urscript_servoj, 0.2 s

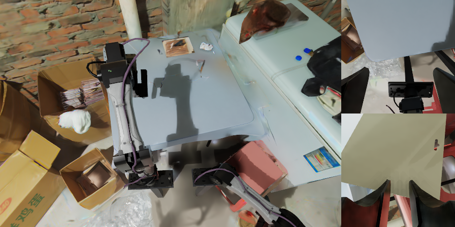R joints -136 178 87 -4 -72 -5, -98 -467 459, 68 -66 -30, -20 23 -95, 25. L joints 11 85 110 -87 4 10, 272 193 1010, 47 1 -88, -2 -100 -2, 87. Camera -160 48 1639, 48 -1 -88, -5 -100 -2
servoj([-2.3714, 3.1048, 1.5110, -0.0713, -1.2641, -0.0786]) # right
rq_move(180) # right
servoj([0.1834, 1.4823, 1.9228, -1.5245, 0.0758, 0.1800]) # left
rq_move(0) # left

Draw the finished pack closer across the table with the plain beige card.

servoj([-2.3720, 3.1081, 1.5200, -0.0859, -1.2800, -0.0903]) # right
